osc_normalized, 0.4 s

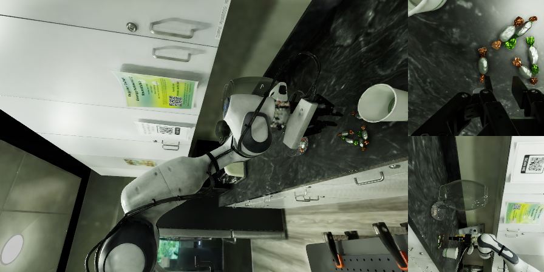R 504 -187 76, -1 -2 -100, -42 91 -1, 31. Camera 131 -597 552, 54 83 -13, 0 -16 -99

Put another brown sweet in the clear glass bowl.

[-0.009, -0.040, -0.076, 0.003, 0.001, 0.034, 0.28]
